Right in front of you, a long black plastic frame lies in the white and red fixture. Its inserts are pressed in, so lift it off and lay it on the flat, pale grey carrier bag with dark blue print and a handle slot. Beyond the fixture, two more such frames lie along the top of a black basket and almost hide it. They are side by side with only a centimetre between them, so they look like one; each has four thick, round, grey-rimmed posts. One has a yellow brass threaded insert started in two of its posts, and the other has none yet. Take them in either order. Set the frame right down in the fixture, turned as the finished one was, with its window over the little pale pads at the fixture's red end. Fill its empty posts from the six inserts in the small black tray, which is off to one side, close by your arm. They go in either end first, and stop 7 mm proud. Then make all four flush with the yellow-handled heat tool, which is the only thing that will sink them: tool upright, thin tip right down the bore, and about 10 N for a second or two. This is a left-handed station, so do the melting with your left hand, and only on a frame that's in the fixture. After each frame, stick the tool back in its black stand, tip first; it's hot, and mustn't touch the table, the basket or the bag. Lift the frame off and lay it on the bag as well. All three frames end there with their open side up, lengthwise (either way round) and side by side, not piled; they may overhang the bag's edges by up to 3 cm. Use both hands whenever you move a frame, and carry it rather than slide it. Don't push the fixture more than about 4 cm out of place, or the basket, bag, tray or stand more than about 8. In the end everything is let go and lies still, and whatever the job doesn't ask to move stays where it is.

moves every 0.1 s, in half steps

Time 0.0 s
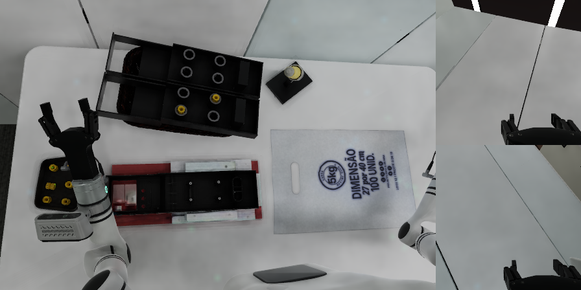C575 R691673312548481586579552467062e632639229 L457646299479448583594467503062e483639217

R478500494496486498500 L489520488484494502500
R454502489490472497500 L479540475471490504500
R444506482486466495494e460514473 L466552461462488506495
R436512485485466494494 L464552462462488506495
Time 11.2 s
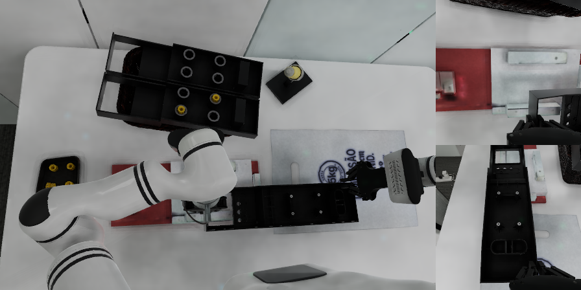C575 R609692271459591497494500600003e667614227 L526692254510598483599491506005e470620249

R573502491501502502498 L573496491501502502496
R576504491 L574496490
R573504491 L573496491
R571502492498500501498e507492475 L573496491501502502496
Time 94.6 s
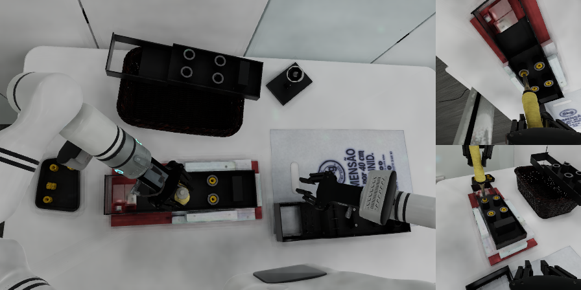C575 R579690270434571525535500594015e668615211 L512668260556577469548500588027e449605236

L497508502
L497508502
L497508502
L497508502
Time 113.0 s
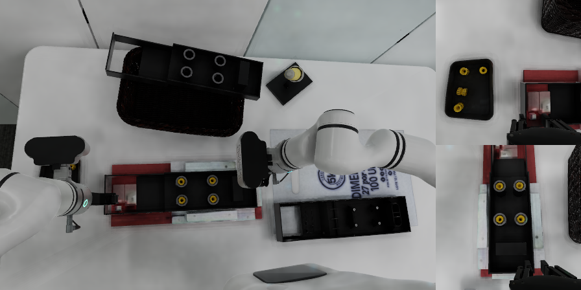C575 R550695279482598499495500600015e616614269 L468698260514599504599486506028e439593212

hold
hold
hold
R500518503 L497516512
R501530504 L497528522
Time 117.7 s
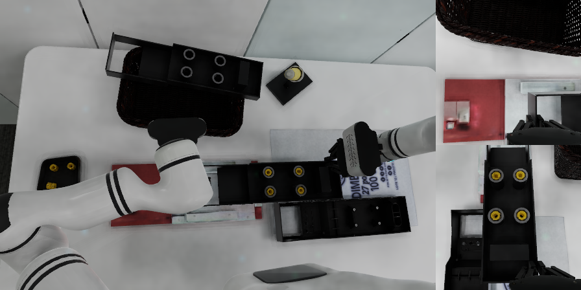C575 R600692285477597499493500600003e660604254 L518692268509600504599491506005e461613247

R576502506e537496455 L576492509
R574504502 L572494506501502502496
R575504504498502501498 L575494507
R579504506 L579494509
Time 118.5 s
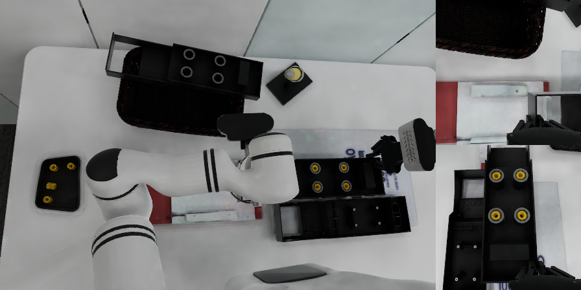C575 R628693287475597498493500600003e670600242 L546691271506600504600494506005e489616261

R575502504 L574492505
R574502505498502501498e505504484 L575492507500502500496
R571502505e503506488 L571494505
R543506498 L543496501
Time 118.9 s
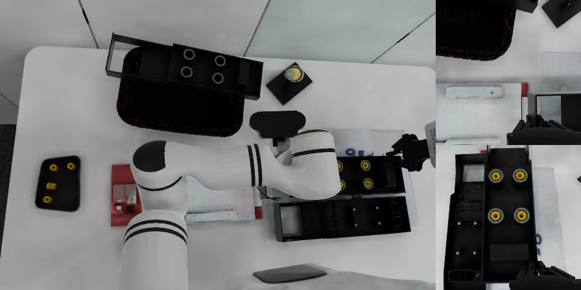C575 R641693289474597498494500600003e671600239 L558691273506600504600494506005e502615264

R534504499 L534494499498500501496
R537502503 L537494503e535472517
R537500503 L537494500e532468516
R530498503 L530494503
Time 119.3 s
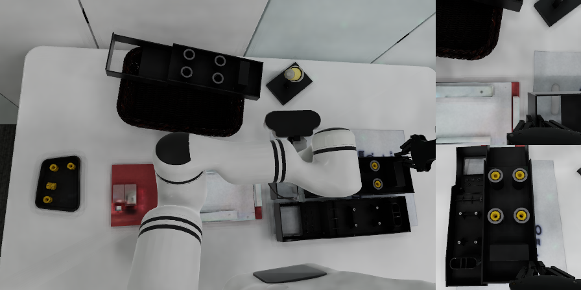C575 R647694289474597498494500600003e671600239 L564690273504600504600495506005e508611266

R525500504 L524496502
R523500501500500500498 L520496500
R518500501 L517496500e514478509
R516500501 L514496499e514472512
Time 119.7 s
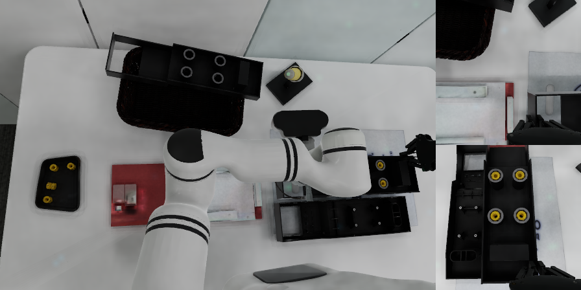C575 R650694289474596498494500600003e671599239 L568690273505600504600495506005e511609267

R514500502 L514496502
R514498502 L514496502
R516498501 L514498499
R513500500 L512496499e510480507
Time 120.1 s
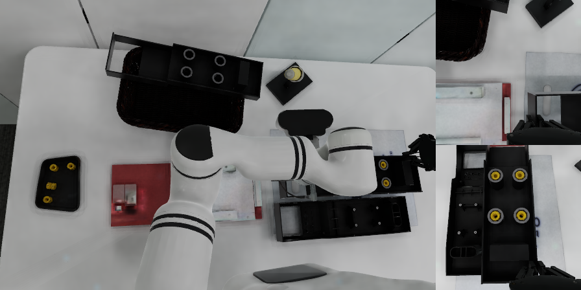C575 R652694289473596498494500600003e671599240 L570690273505600504600495506005e513606268

R507500500 L506496498e506480508
R504498502 L501496502
R504498502
R504500502 L503498500
R504500502 L503498500
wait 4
R503518500 L502518499
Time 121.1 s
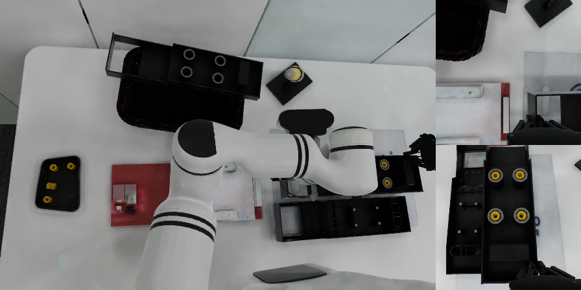C575 R653694290474596498494500600003e671600240 L570690274505600504600495506005e514605269

R503536500 L503538498
R499550498 L499552496
R496550498 L498550497
R496534501 L496536498e506500498
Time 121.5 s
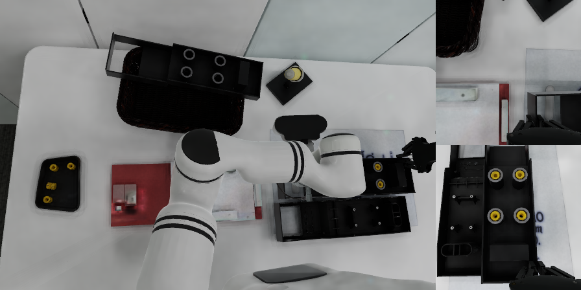C575 R654703290474597498494500600003e669604241 L571699273506600504600494506005e514608267

R496528501 L496528498e507494502
R496526501 L496524501
R496526501 L496526501
R497520500 L499522498
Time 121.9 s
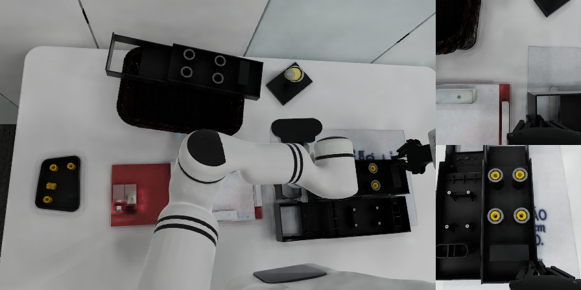C575 R654708290474597498494500600003e667607242 L571703273505600504600494506005e515608267

R497516502 L497518500
R498512501 L497514500e506490505
R497512500 L497512500e508486507
R496510501 L496510501
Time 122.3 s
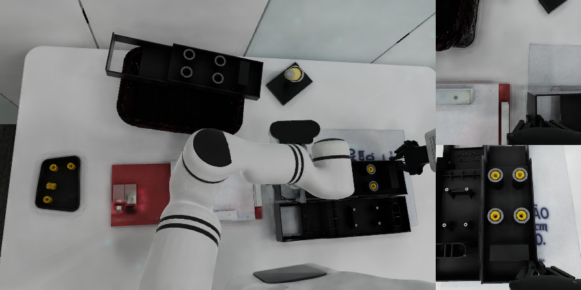C575 R654710289474597498494500600003e666608243 L571706273506600504600494506005e516607267

R495512504 L496512501
R497512502 L497514500
R498508501 L497510500
R497504500 L497506500e505490504
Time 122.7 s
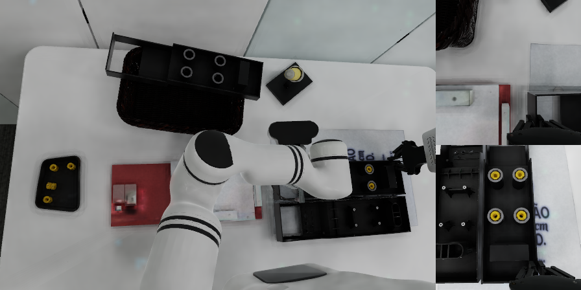C575 R654712290474597498494500600003e665609244 L571707273506600504600494506005e516607267

L497504500e505488504
L496502501
L496502501
L496502501
L497502500
L497502500
L497502500
R497502500498500501514 L497502500501500502520
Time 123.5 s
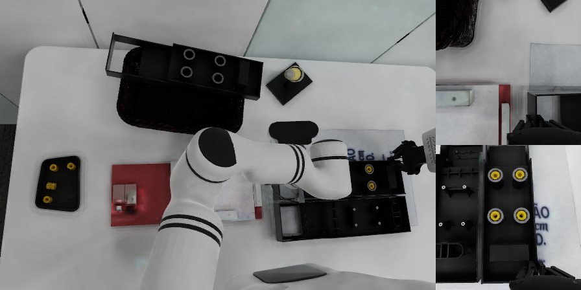C575 R654712290474597498494500600003e665609243 L571707273505600504600494506007e517606267

R497502500498500501514 L497502500501500502520
R494500502500500500511 L497502500498500501516
R494498502
hold
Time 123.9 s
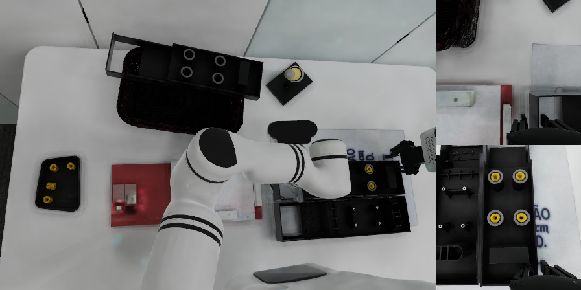C575 R653712290474597498494501600015e665609244 L570708274505600504600495506024e517606267

R504500499
R501500502
R501464502 L502468499
R500430503 L500436500
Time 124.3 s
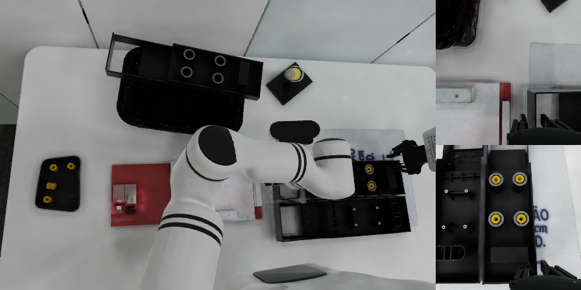C575 R653708290474597498494501600015e666607243 L571704273505600503600495506024e516604268

R475442503 L479434518504502502500
R448470504502502499500 L458446531507502502500
R431482504 L450450537507500502500
R460488503503500500500 L467468527
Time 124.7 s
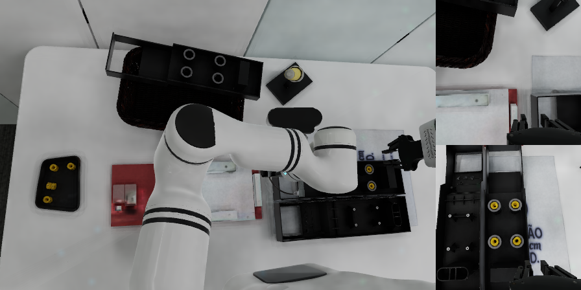C575 R643701291474597499495500600015e669604241 L565693277504600506600496504024e510597272

R458488504503502500500 L467468527503500500500
R445486506 L461458524503502500500
R427482509503502500500 L452450536505500504500
R450488507e490514507 L466468525
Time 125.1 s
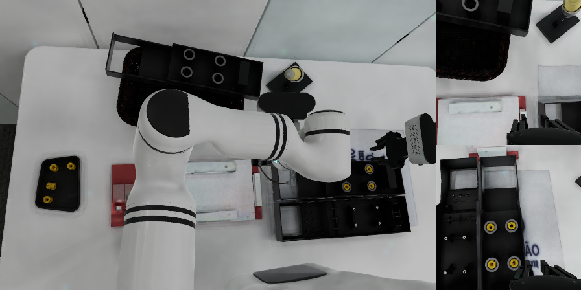C575 R632698292474597501498499600015e668604242 L558685282503600509600497504024e503592274

R451488504e489516508 L468470524504502502500
R440488502500502500500 L461462524506504501500
R422482508 L451454534
R449488505501500502500 L465470523
